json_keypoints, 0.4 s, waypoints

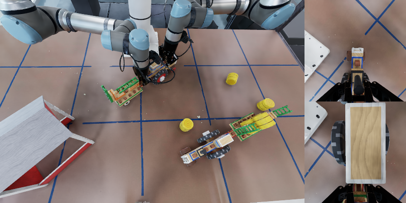R 376 2 61, -1 1 -100, 79 61 0, 31. L 266 146 95, 9 -9 -99, 77 63 1, 32. Camera 803 5 700, -42 7 -90, 6 100 5
{"right": {"points": [377.0, 1.2, 180.7, 355.4, -13.6, 60.8, 396.2, 17.7, 60.6]}, "left": {"points": [255.3, 156.5, 213.7, 286.2, 162.2, 95.0, 245.7, 129.1, 94.3]}}

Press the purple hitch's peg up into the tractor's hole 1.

{"right": {"points": [377.6, -0.5, 181.0, 360.0, -12.6, 61.1, 393.1, 12.8, 60.9]}, "left": {"points": [255.8, 157.3, 216.3, 282.8, 160.1, 97.6, 250.0, 133.3, 97.0]}}
